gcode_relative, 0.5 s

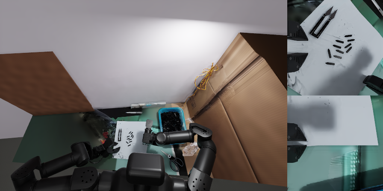R 269 -28 26, 0 0 -100, -10 -99 0, 9. L 218 207 30, 33 -38 -87, -76 -65 0, 27. Camera 71 12 1225, 46 2 -89, 7 -100 2

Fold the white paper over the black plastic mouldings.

T1 G91 G1 X2.1 Y16.6 Z43.4 A0.5 B1.8 C-0.7 S0.0
T2 G91 G1 X-0.2 Y0.1 Z-9.7 A0.0 B0.0 C0.0 S27.9
